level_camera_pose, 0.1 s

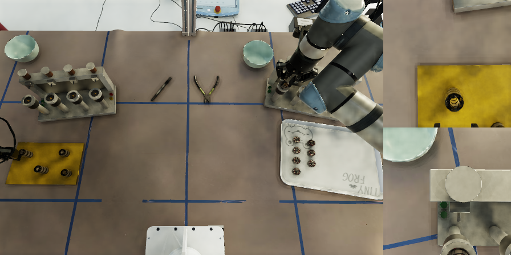R 346 651 422, 0 100 0, 98 0 -22, 25. L -626 718 162, 0 100 0, 100 0 -1, 39. Camera 802, 0 93 35, 100 0 0
R586663355500600500598500478025 L344679291500600500600500499039

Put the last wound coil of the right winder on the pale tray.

R587657352500600500598500478000 L344679291500600500600500498039
